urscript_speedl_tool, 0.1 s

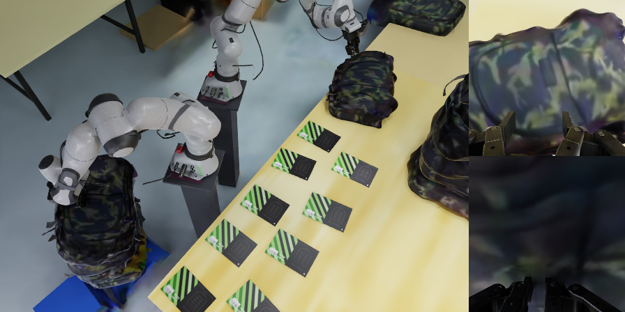R -748 1449 784, 8 100 2, -13 -1 99, 16. L 618 1275 1579, 38 90 -22, -50 0 -87, 59. Camera 1517, -3 81 58, 100 4 0

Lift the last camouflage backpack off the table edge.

speedl(in_tool([0.000, 0.000, 0.000, -0.02, -0.01, 0.00]), a=5) # right
rq_move(254) # right
speedl(in_tool([0.000, 0.000, 0.000, 0.00, 0.00, 0.00]), a=5) # left
rq_move(83) # left
